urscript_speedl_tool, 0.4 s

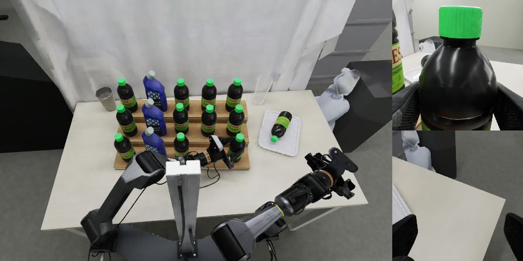R 456 677 298, 71 54 46, 54 1 -84, 86. L 176 831 478, 91 1 41, 41 0 -91, 65. Camera 976, 0 83 56, 100 0 0

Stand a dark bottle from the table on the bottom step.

speedl(in_tool([0.000, 0.000, 0.000, 0.00, 0.00, 0.00]), a=5) # right
rq_move(31) # right
speedl(in_tool([0.002, 0.000, -0.001, -0.01, 0.00, 0.00]), a=5) # left
rq_move(30) # left
